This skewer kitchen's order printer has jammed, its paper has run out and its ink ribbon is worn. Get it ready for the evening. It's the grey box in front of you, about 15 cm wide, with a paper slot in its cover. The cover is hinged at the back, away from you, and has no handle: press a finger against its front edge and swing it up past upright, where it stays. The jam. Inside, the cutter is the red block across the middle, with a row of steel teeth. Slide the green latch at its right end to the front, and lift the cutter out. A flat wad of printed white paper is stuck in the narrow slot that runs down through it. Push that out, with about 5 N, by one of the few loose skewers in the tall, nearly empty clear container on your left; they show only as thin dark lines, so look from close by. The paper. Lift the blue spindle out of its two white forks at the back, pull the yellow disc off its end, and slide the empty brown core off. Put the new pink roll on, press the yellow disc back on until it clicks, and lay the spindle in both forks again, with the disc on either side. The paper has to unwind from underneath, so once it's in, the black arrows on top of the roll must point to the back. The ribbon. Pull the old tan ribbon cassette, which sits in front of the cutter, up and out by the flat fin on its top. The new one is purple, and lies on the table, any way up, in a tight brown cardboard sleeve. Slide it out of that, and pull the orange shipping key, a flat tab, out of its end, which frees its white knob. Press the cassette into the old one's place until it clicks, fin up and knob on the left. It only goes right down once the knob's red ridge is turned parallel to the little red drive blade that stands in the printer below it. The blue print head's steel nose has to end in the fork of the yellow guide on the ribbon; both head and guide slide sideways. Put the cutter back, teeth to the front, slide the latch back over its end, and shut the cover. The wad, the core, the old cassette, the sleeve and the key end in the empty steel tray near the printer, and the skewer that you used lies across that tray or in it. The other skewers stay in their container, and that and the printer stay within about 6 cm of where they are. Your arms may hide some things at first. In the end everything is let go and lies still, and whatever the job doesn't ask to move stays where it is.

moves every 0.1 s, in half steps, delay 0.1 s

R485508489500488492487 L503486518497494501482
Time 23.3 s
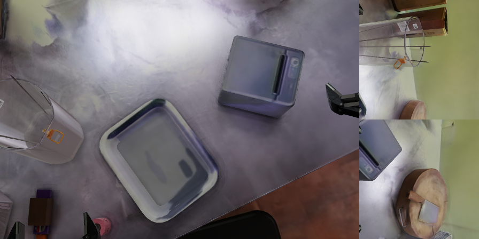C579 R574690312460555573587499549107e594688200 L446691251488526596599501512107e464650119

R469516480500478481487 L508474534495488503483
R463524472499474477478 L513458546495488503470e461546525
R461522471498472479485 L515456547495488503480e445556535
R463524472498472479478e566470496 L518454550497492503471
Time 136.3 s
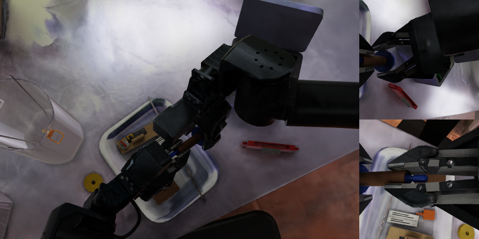C579 R510728284489591461428520567043e592660275 L501718278561560552563502423017e437687174

L463464470
L458460466
L449454461
L447450456
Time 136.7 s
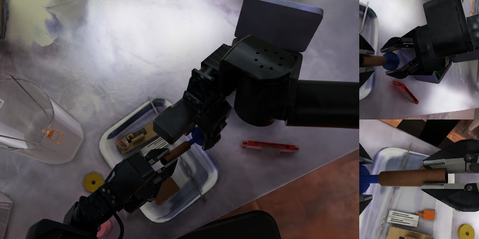C579 R510728284489591461428520567043e592660275 L494711272562560551563502423017e432684168

L444456457
L446462460500502500490
L458474472
L462514488500506500490
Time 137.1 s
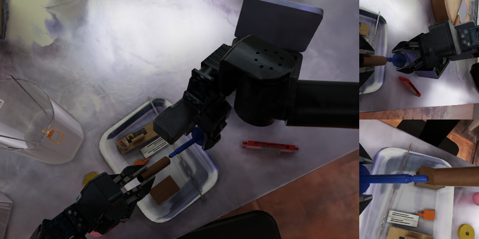C579 R510728284489591461428520567043e592660275 L484702264562560551562501422017e427678159

L466546495501512498490
L454568498500512500490
L469546499498506499490
L479548502498506499490
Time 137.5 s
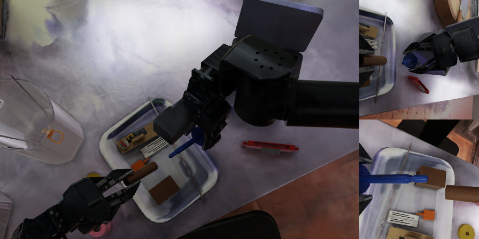C579 R510728284489591461428520567043e592660275 L477710263567558546556501417017e424674156

L486556506503510499490
L481564507500510500490
L500562513498508499490
L515564519
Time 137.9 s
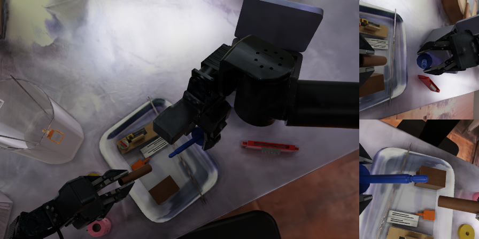C579 R510728284489591461428520567043e592660275 L474723264570558542551501414017e424675158

L519538514
L521530513
L524530518
L527530515
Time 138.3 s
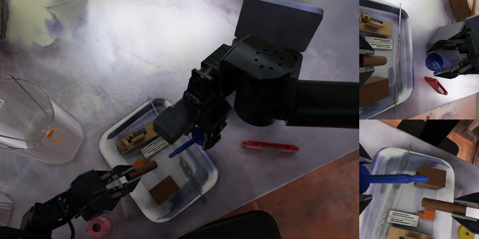C579 R510728284489591461428520567043e592660275 L477731267570558541550501414017e426678162

L515514511
L512512508
L512514510
L514514509
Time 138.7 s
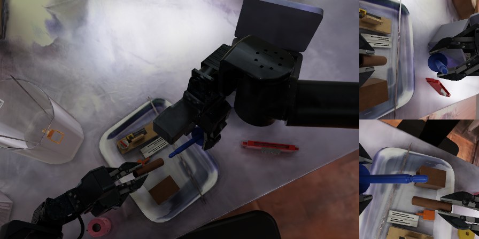C579 R510728284489591461428520567043e592660275 L480736268570558541550501414017e428681165

L512510508
L510508507
L510508507
L510510507
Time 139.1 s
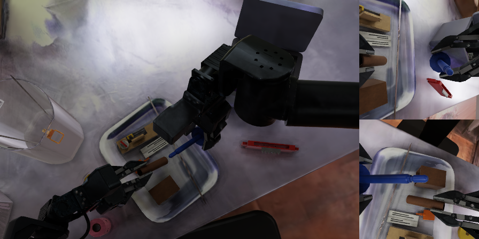C579 R510728284489591461428520567043e592660275 L482738269570558541550501414017e430682166

L510508507
L506504506503502499514
L503498505503502499510
L501498503500500500507
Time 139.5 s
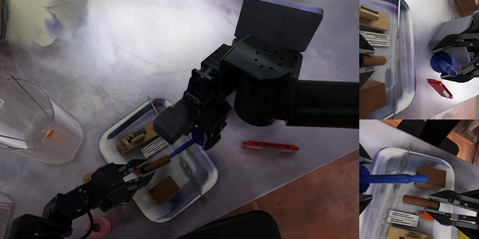C579 R510728284489591461428520567043e592660275 L483739270571557541550501413025e430683167

hold
L504496501
hold
hold
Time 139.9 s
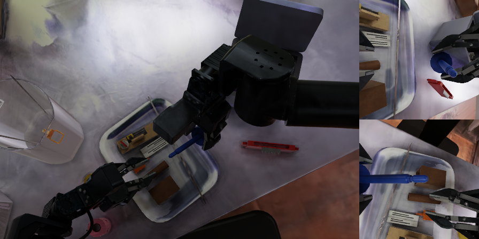C579 R510728284489591461428520567043e592660275 L483739270571557541550501413026e430682167

hold
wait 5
L486460491
L472420483499498502500
L458428468495492509509
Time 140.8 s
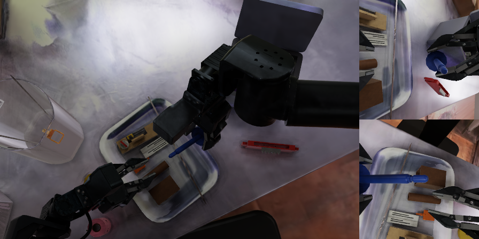C579 R510728284489591461428520567043e592660275 L482734269571557541550501413026e429681165

L458454453489486513509
L466474454490488512506
L466484449489486513510
L457492443484480518509
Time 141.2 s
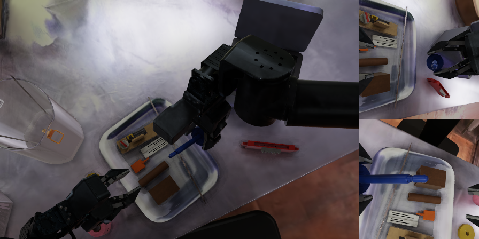C579 R510728284489591461428520567043e592660275 L474725261562566543558500418036e425675157

L472494456488486513506
L471494457490488512510
L463498451489484515509
L468498456489486513505
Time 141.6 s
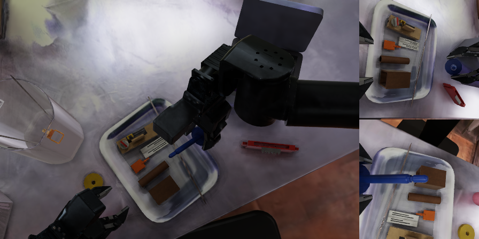C579 R510728284489591461428520567043e592660275 L467724252549576544567499426048e425670149

L473504464491490510500
L475506473493492508500
L478508476494494506500
L481506481496496505500
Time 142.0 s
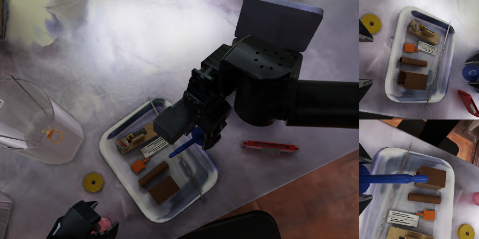C579 R510728284489591461428520567043e592660275 L462725245540581542573500431051e425667144

L483506486496496505500
L487504488496496505500
L488502490
L489502488497496503500
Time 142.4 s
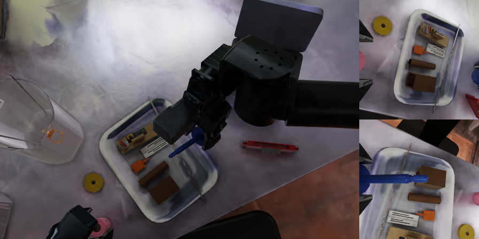C579 R510728284489591461428520567043e592660275 L459726242536583541575500433051e426665142

L487504489497496503500
L492502493
L495502496
hold
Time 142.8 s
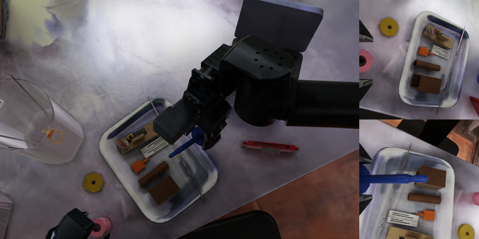C579 R510728284489591461428520567043e592660275 L458726241535585541576501435051e426664141

hold
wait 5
L500518500
L501534498
L503530497
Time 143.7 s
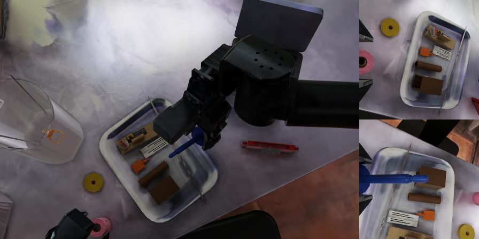C579 R510728284489591461428520567043e592660275 L457729240534584541576501435051e426664141

L503524499
L502522501
L503522499
L502514501
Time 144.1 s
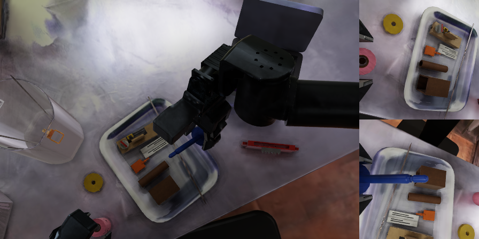C579 R510728284489591461428520567043e592660275 L457734240534585541576501435051e427665141

L502512501
L501512503
L502514501
L502514501
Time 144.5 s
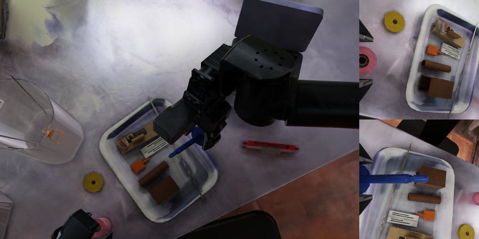C579 R510728284489591461428520567043e592660275 L457736240534585541576501435051e427665141

L502514501
L500508500499500502460
L500502500499500502460
L502498501500500500461
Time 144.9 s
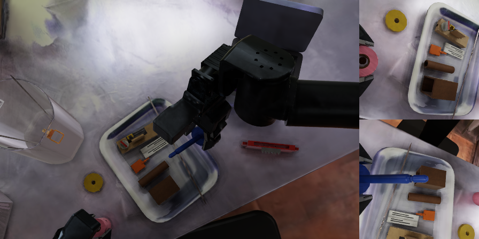C579 R510728284489591461428520567043e592660275 L457739240534585541576501435036e428666141

L501498503500500500464
L501498503500500500464
L502498501500500500464
hold
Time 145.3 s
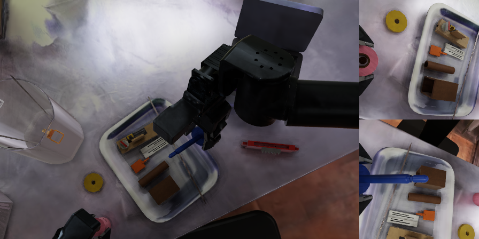C579 R510728284489591461428520567043e592660275 L457738240534585541576501435036e428666141

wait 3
L504466501501500498490
L503430503
L511418518514504488490
L523424528526506479490
L523442526526504477490
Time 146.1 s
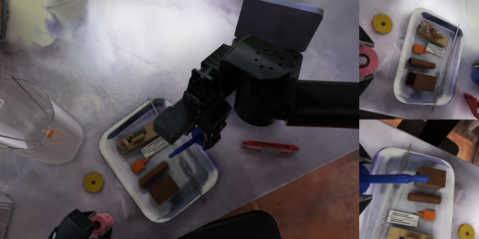C579 R510728284489591461428520567043e592660275 L461724243542578547574500433036e429664139

L525452527527506475490
L523460526525506474490
L523462526525504474490
L525460529525504472490
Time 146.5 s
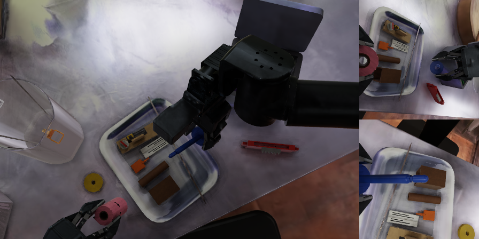C579 R510728284489591461428520567043e592660275 L467715248557560557571499430036e434664135

L526460529525506472490
L526460531527506475490
L528458530527506473490
L530460531527506473490
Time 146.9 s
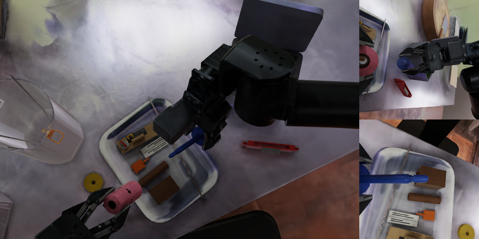C579 R510728284489591461428520567043e592660275 L473705254569535563567499426036e439668136

L532460533527506473490
L530482531518504483490
L525502527509502492490
L521506521506502495490
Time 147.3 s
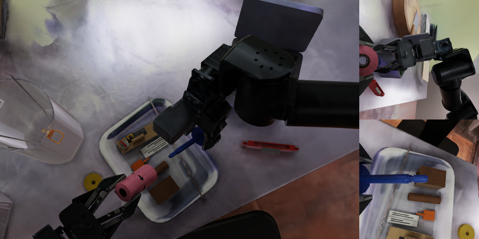C579 R510728284489591461428520567043e592660275 L479700260575515564565501424036e443674141

L516504516504500495490
L513502512503500497490
L512502510503502497490
L511502512
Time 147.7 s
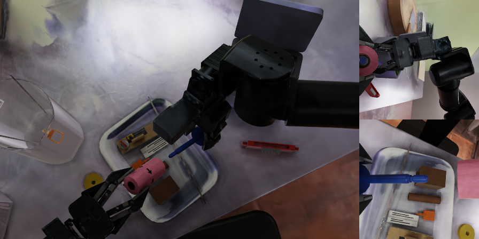C579 R510728284489591461428520567043e592660275 L482701262576511564564501423036e445677144

L511504512503500497490
L511504512
L506502506
hold
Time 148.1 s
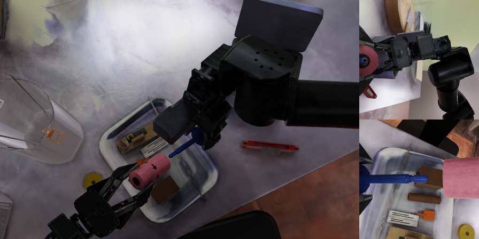C579 R510728284489591461428520567043e592660275 L485702264576509564564501423036e446679146

hold
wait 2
L508504509499502502490
L516508516496502505490
L516510516
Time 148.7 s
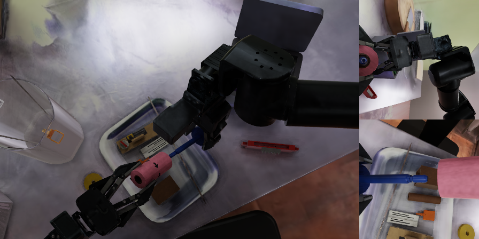C579 R510728284489591461428520567043e592660275 L486703266576511563564501423036e446680147

L513506511
L512510510
L512512510
L522522517e497512522
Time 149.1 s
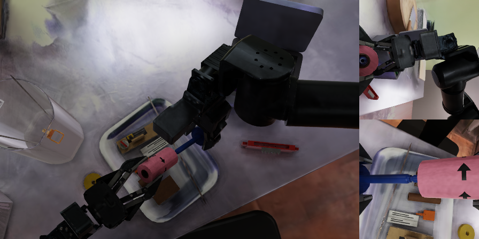C579 R510728284489591461428520567043e592660275 L488704268577512563563501423036e447681150

L533534527e498518533
L539538529
L535534528
L523522520
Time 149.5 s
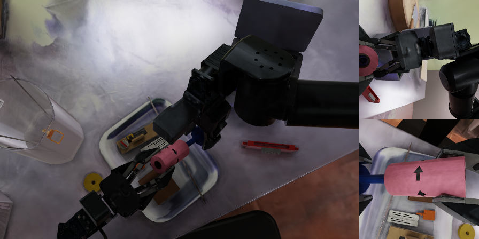C579 R510728284489591461428520567043e592660275 L495712273577512563564501423036e448685156

L518518516
L518518516e488506524
L517518514e483506522
L513514511
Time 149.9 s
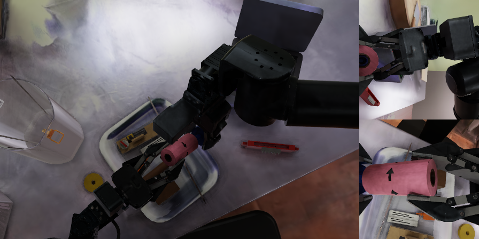C579 R510728284489591461428520567043e592660275 L499715276576511563564501423036e449686159

L510512509
L506508506
L506506506
L506508506e486500512
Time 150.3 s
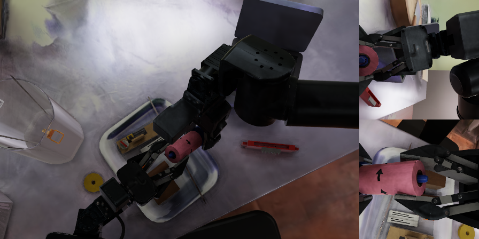C579 R510728284489591461428520567043e592660275 L501717278577511563563501423036e448687162

L508510507e483502515
L508510507
L505506504500502500514
L499502502500500500514
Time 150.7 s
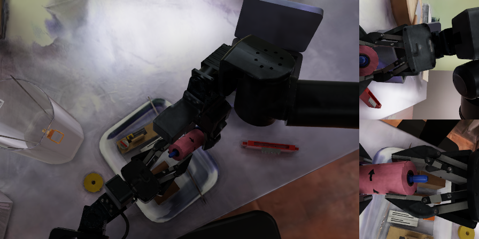C579 R510728284489591461428520567043e592660275 L502718279577511563563501423037e446688164

L498500499500500500512
hold
hold
hold
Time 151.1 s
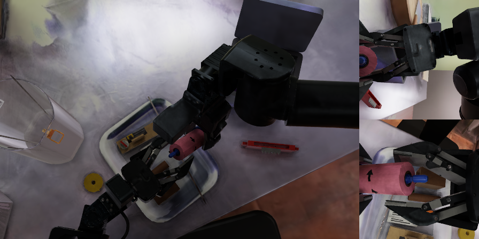C579 R510728284489591461428520567043e592660275 L502718279577511563563501423049e446687164

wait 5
L478494483
L455486465
L442486457
L463492472
L459504479488498511500
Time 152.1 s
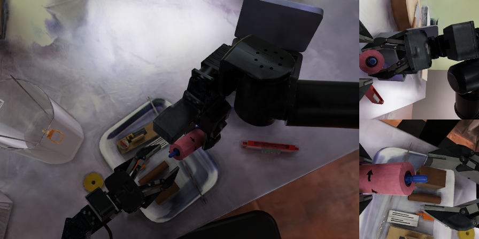C579 R510728284489591461428520567043e592660275 L494716273577511563563501423049e441684158

L443508480479496521500
L452504487486496517500
L457508489486496519500
L449518490476494524500
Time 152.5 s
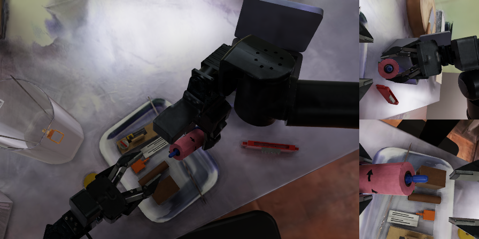C579 R510728284489591461428520567043e592660275 L484718269573529562565499424049e433678154

L440514491476494528500
L440512491476494528500
L440516491475494528500
L440514496476496528500
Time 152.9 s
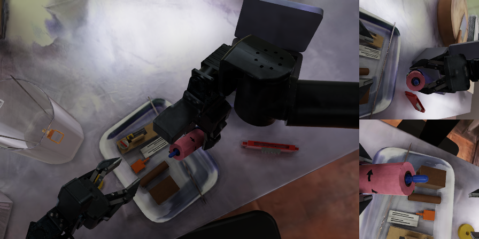C579 R510728284489591461428520567043e592660275 L473721267563552558569498427049e426674154

L444520499476496528500
L444524499476496528500
L454532498480496525500
L465536499483496522500
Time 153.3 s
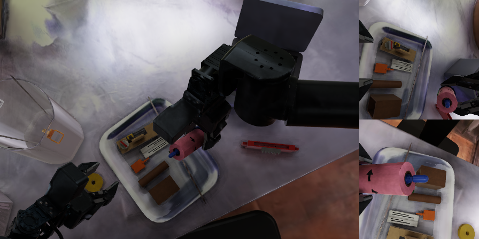C579 R510728284489591461428520567043e592660275 L460728266547575547572499430049e419673161

L475532500484496516500
L480528502488498513500
L485524502492498512500
L487524500493498510500
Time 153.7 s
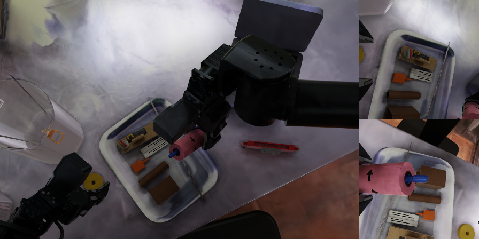C579 R510728284489591461428520567043e592660275 L456733265538583541573500432049e417673166

L492520500494500506500
L491516501494500505500
L492516500494498505500
L492516500494498506500
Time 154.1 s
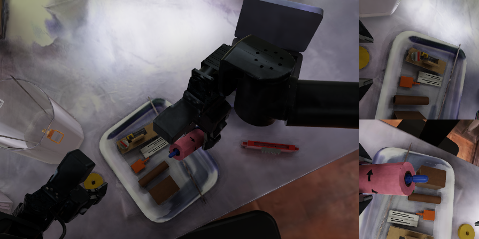C579 R510728284489591461428520567043e592660275 L454737265534586538574500433049e416674170

L494516500494498506500
L495512503
L497506501
hold
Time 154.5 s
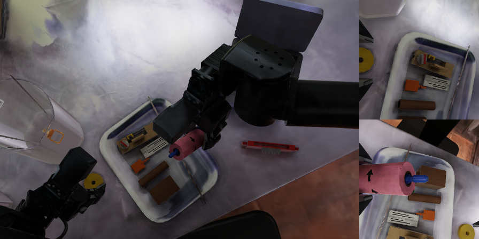C579 R510728284489591461428520567043e592660275 L453739265531588535574500433049e416674172

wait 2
L499518502
L499532502
L501534498
L503526499
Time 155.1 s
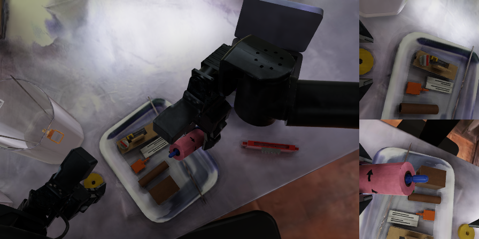C579 R510728284489591461428520567043e592660275 L453743266531588536574501433049e417675171

L503520499
L503516499
L500516500
L500516500
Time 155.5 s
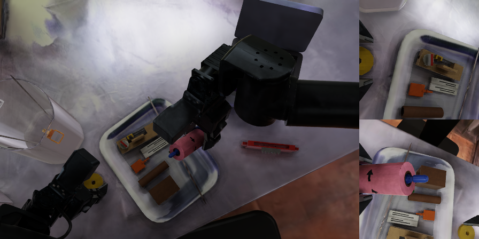C579 R510728284489591461428520567043e592660275 L453747265531588536574501433049e418676171

L500516500
L500514500
L500508500499500502460
L500502500499500502460
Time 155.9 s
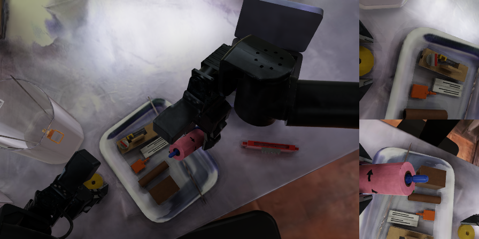C579 R510728284489591461428520567043e592660275 L453749265531588535574501433041e419676172

L502500501500500500460
L502500501500500500460
L502500501500500500460
hold
